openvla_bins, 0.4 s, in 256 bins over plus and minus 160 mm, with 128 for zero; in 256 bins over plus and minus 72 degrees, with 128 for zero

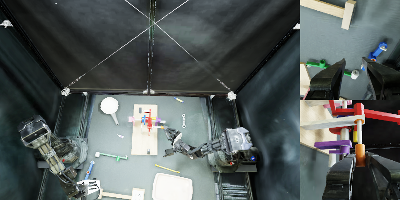R 88 167 1160, -71 -59 40, 2 -57 -82, 15. L -304 444 1049, 10 28 96, -98 18 5, 29. Camera 1249, 2 -43 -90

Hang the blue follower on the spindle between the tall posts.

128 128 128 128 128 128 0 94 127 142 127 133 159 127
